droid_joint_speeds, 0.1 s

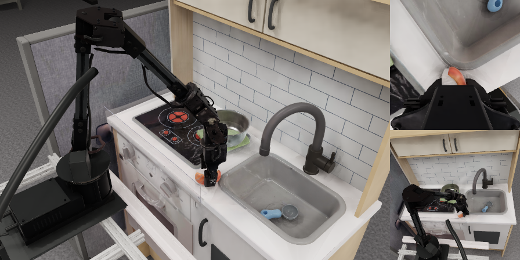R joints -28 12 39 3 39 1, 228 -120 82, 0 0 -100, -52 -85 0, 32. Camera -184 -579 658, 51 63 -59, 78 -63 0

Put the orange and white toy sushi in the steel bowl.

[-0.04, -0.31, -0.12, -0.05, 0.43, 0.06, 1.00]
